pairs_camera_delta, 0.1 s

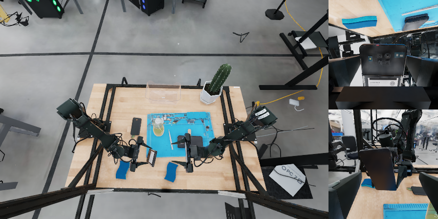R 47 218 675, -100 0 -1, 0 -91 40, 79. L -89 265 767, 93 27 26, 20 -94 28, 77. Camera 929, 1 -41 -91

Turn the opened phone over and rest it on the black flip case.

R: position x=+0 y=+0 z=+0 grip=+1 | L: position x=+26 y=-8 z=-6 rotation rx=-3.7 ry=+6.1 rz=-7.1 grip=-17
